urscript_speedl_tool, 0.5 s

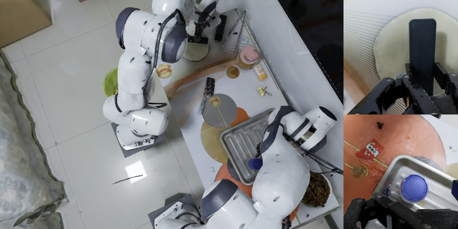R 410 1015 -1, -33 82 -47, -82 0 58, 88. L 131 1110 659, -12 98 -13, 12 14 98, 37. Camera 1194, 0 98 21, 100 0 0

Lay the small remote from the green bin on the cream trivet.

speedl(in_tool([0.000, 0.000, 0.000, 0.00, 0.00, 0.00]), a=5) # right
rq_move(1) # right
speedl(in_tool([-0.004, -0.001, -0.001, 0.00, 0.00, 0.00]), a=5) # left
rq_move(255) # left
